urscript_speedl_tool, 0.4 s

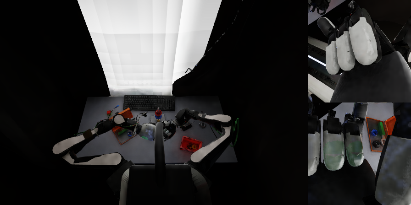R 14 947 407, -94 -34 2, 29 -79 54, 42, tips 37 103 77, 40 38 86, 18 74 8, 34 71 -5, 48 69 -18. L -6 914 391, 18 98 10, 89 -12 -44, 43, tips 28 -103 90, 32 -38 97, 16 -73 20, 28 -76 2, 48 -71 -4. Camera 1170, 0 83 55, 100 0 0

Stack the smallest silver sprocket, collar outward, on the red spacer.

speedl(in_tool([0.000, 0.000, 0.000, 0.00, 0.00, 0.00]), a=5) # right
rq_move(169) # right
set_thumb([0.000, 0.000, 0.000]) # right
set_index([0.000, 0.000, 0.000]) # right
set_middle([0.000, 0.000, 0.000]) # right
set_ring([0.000, 0.000, 0.000]) # right
set_little([0.000, 0.000, 0.000]) # right
speedl(in_tool([-0.010, 0.006, 0.023, 0.07, 0.06, 0.21]), a=5) # left
rq_move(124) # left
set_thumb([0.000, 0.000, 0.000]) # left
set_index([0.000, 0.000, 0.000]) # left
set_middle([0.000, 0.000, 0.000]) # left
set_ring([0.000, 0.000, 0.000]) # left
set_little([0.000, 0.000, 0.000]) # left
